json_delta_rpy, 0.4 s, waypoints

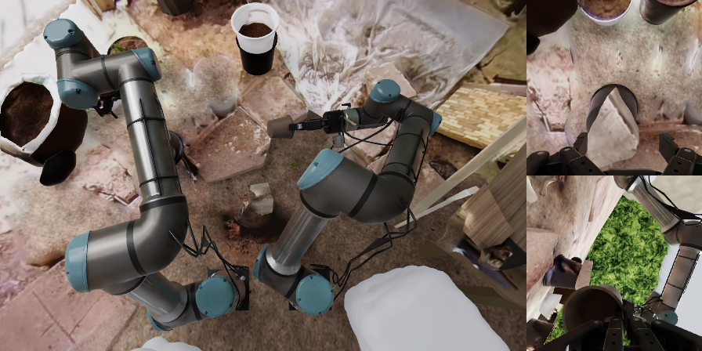R 519 -94 248, -17 98 11, -40 -17 90, 7. L 572 431 300, -3 -5 -100, 68 -73 1, 88. Camera 80 -3 1160, 29 1 -96, -1 -100 -1

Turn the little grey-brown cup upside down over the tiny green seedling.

{"right": {"position": {"x": 0.3, "y": 0.2, "z": -0.2}, "grip": 0.00}, "left": {"position": {"x": 92.4, "y": -117.4, "z": -58.5}, "rotation": {"roll": -12.6, "pitch": -18.3, "yaw": -5.1}}}
